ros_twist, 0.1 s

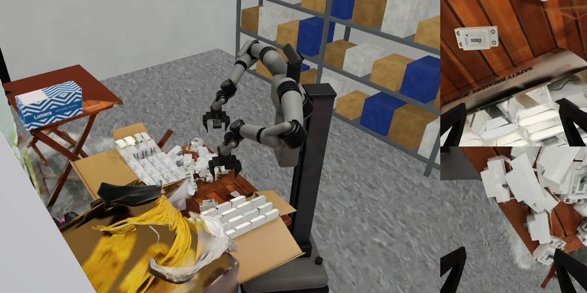R 303 -190 224, -1 -1 -100, 100 -3 -1, 89. L 299 194 221, -2 1 -100, -100 -4 2, 89. Camera 453 1586 1339, -8 -82 -56, -100 9 0

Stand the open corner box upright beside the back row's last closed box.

right_twist: {linear: {x: 0.104, y: 0.046, z: 0.027}, angular: {x: 0.32, y: -0.09, z: -0.46}}
right_gripper: {position: 0.049}
left_twist: {linear: {x: 0.021, y: -0.006, z: -0.031}, angular: {x: 0.16, y: -0.17, z: -0.46}}
left_gripper: {position: 0.070}
